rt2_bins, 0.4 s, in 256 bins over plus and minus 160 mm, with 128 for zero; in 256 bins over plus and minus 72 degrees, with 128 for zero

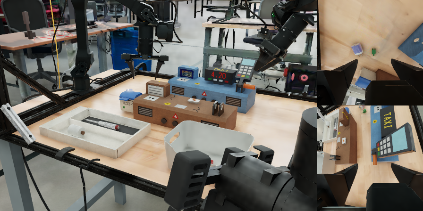R 162 -201 161, -20 50 -84, 96 -6 -27, 79. L 104 222 89, -16 -3 -99, 48 -88 -5, 79. Camera -844 -372 426, 81 45 -38, 49 -87 -1

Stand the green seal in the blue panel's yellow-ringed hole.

0 128 128 128 128 128 128 1 138 134 102 108 154 128 1
